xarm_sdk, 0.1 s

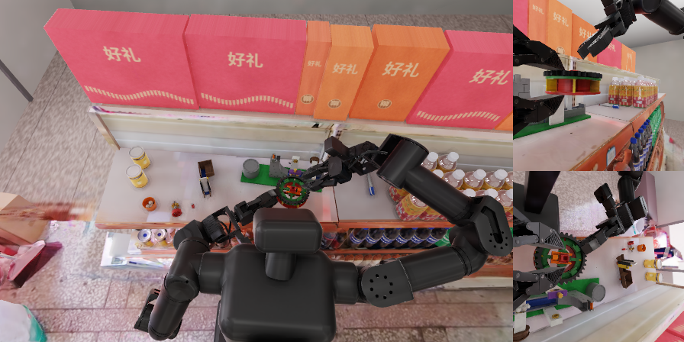R 349 -93 205, 1 67 -74, 100 -3 -2, 32. L 328 3 124, 58 -82 1, 1 -1 -100, 42. Camera -167 46 1088, 53 3 -85, 8 -100 1
right.set_servo_cartesian([349.5, -92.9, 205.0, -178.8, -42.1, 87.3])
right.set_gripper_position(266)
left.set_servo_cartesian([328.1, 2.9, 124.0, -89.5, 0.1, -144.8])
left.set_gripper_position(344)

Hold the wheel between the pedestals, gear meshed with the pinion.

right.set_servo_cartesian([353.7, -97.6, 213.1, -179.6, -42.2, 87.2])
right.set_gripper_position(273)
left.set_servo_cartesian([328.1, 2.9, 123.9, -89.6, 0.1, -144.8])
left.set_gripper_position(253)
